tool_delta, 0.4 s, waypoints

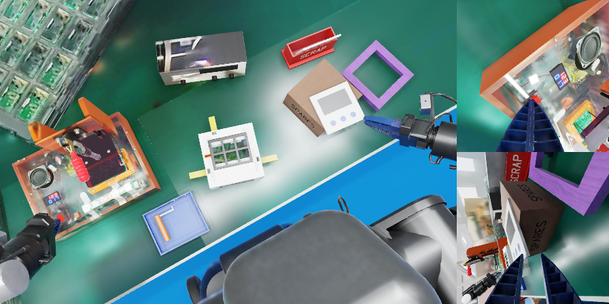R 378 977 240, -81 44 38, 40 90 -18, 25. L -433 963 -25, 1 91 42, 3 -42 91, 0. Camera 1071, 0 99 16, 100 0 0

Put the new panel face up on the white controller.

R499487525500500500501 L500500500500500500500
